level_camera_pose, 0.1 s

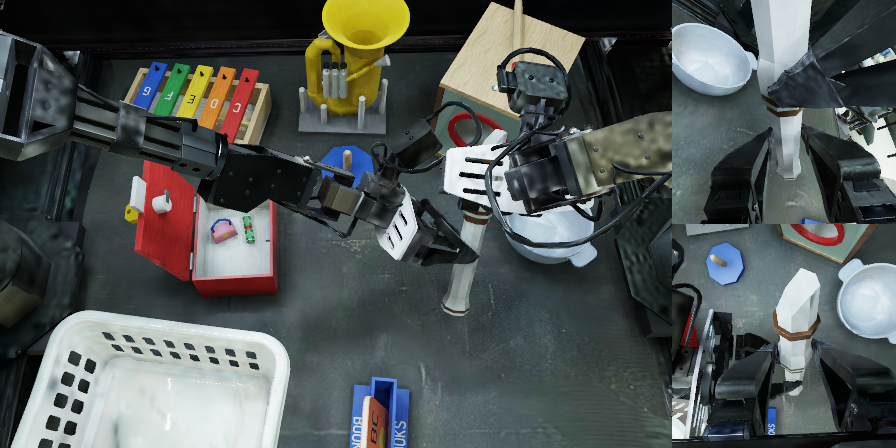R 163 585 330, -12 90 41, 99 15 -5, 32. L 151 638 288, 91 38 -18, 11 -62 -77, 24. Camera 770, 0 89 45, 100 1 0
R541646333488590541599515495032 L538660322591538482511438423024

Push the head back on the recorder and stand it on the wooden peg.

R541645333489591540599514495000 L538659322591538483511438422000
